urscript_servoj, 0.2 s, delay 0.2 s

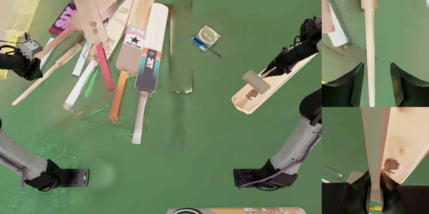R joints -16 136 129 -80 -11 32, 439 -468 99, 10 17 -98, -72 -67 -19, 13. L joints 24 121 101 -48 20 60, 452 569 91, 47 -17 -87, -60 -79 -17, 45. Camera 61 3 731, 33 0 -95, 0 -100 0
servoj([-0.2737, 2.3692, 2.2530, -1.4032, -0.1971, 0.5509]) # right
rq_move(216) # right
servoj([0.4164, 2.1086, 1.7694, -0.8431, 0.3520, 1.0410]) # left
rq_move(124) # left

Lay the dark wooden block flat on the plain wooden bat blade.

servoj([-0.2892, 2.4414, 2.2609, -1.5146, -0.1887, 0.5258]) # right
rq_move(255) # right
servoj([0.4271, 2.1451, 1.7952, -0.8340, 0.3761, 1.0394]) # left
rq_move(126) # left
